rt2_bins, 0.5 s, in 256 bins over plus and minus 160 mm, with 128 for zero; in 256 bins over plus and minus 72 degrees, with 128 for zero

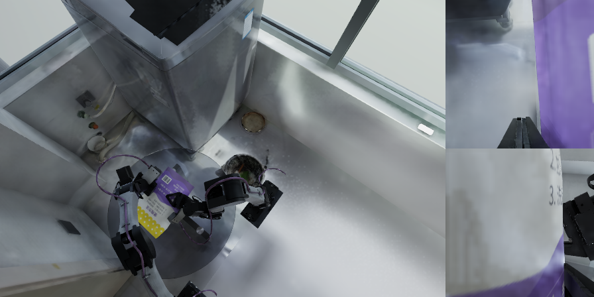R 328 -25 33, 90 25 -36, 34 13 93, 51. L 462 -39 14, 7 -56 -82, -100 2 -10, 0. Camera 11 -11 1116, 25 -31 -92, -78 -63 0

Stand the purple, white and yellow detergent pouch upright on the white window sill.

0 120 122 139 127 129 128 228 144 144 164 127 124 130 255
